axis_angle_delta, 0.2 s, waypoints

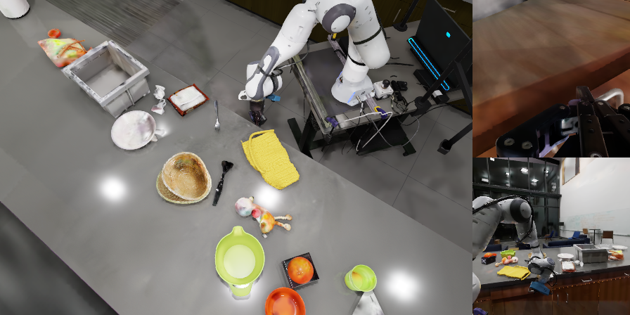R 495 57 -102, 7 48 -87, -34 83 43, 0. Camera 809 853 1235, -11 -44 -89, -96 26 -2

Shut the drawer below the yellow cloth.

position: 1.4 0.9 -0.6; rotation: -0.51 0.86 0.01 1.5; gripper: 0.0
